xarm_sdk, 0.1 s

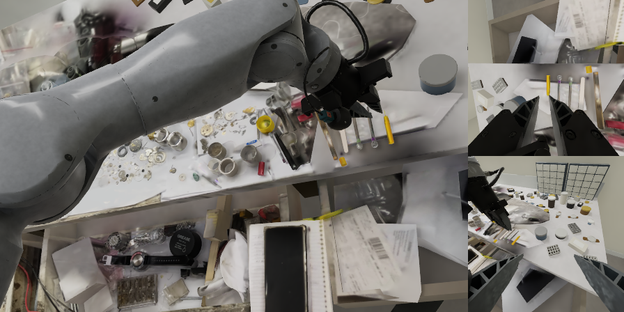R 343 -408 164, 74 29 -61, 37 -93 0, 82. L 435 -206 70, -5 -37 -93, 1 93 -37, 16. Camera 90 -226 706, 42 35 -84, -5 -91 -41
right.set_servo_cartesian([343.5, -407.8, 164.4, 179.6, -52.2, 21.8])
right.set_gripper_position(845)
left.set_servo_cartesian([434.8, -206.1, 70.5, -158.1, -2.3, 178.7])
left.set_gripper_position(168)

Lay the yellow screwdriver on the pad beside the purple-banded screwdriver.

left.set_servo_cartesian([467.9, -190.1, 103.4, -157.7, -1.9, 179.0])
left.set_gripper_position(596)
